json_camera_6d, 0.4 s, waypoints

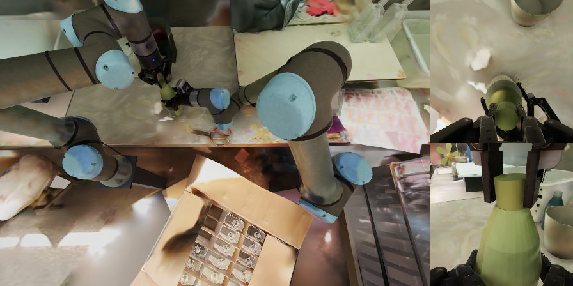R -225 -225 766, -83 -20 53, 40 -86 30, 72. L -221 -254 676, 2 31 95, 78 -60 18, 29. Camera 774, -3 -34 -94
{"right": {"position": [-0.225, -0.225, 0.766], "rotation": [-0.392, -0.464, -0.795, 0.405, -0.862, 0.304], "gripper": 0.072}, "left": {"position": [-0.221, -0.254, 0.676], "rotation": [-0.624, -0.739, 0.254, 0.781, -0.599, 0.177], "gripper": 0.029}}

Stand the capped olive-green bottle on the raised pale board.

{"right": {"position": [-0.225, -0.225, 0.766], "rotation": [-0.391, -0.464, -0.795, 0.405, -0.862, 0.304], "gripper": 0.032}, "left": {"position": [-0.221, -0.254, 0.676], "rotation": [-0.510, -0.814, 0.278, 0.860, -0.491, 0.137], "gripper": 0.000}}
